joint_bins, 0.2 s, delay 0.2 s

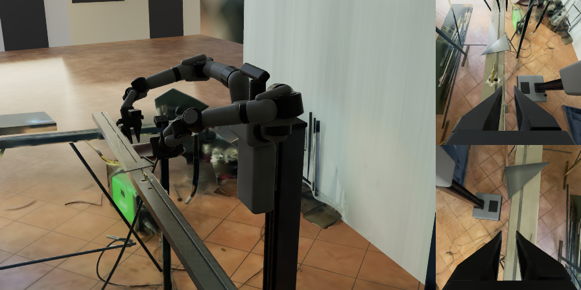R joints -79 78 -72 -94 34 -7 -81, 435 -273 1131, -8 52 -85, 99 11 -2, 26. L joints -96 68 -83 -113 59 15 -55, 413 65 1182, 0 -70 -71, -100 0 0, 22. Torso joints 675. Base. Camera 830 1650 1817, -34 -88 -34, -93 36 0

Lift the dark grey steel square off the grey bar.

130 126 127 123 135 125 131 77 128 128 128 128 128 128 128 65 128 128 128 128
